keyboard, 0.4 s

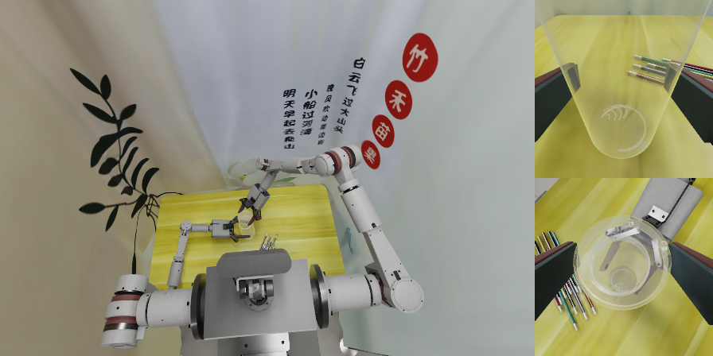R -122 1136 461, -46 81 -36, -62 0 79, 70. L -114 1283 459, 94 34 9, 10 1 -100, 70. Camera 1352, -1 86 51, 100 1 0

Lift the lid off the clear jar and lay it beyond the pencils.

R> d7 r8 w3 x40 L> x41
